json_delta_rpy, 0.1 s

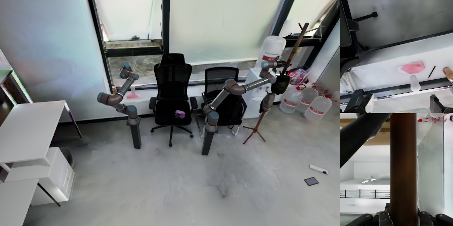R 387 -1273 1301, 21 -98 0, 98 21 0, 36. L 378 566 964, 47 1 -88, -1 100 1, 88. Camera -1662 -99 2319, 73 6 -69, 10 -99 2

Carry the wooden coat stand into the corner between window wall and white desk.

{"right": {"position": {"x": -0.7, "y": 1.8, "z": 5.4}, "grip": 0.00}}
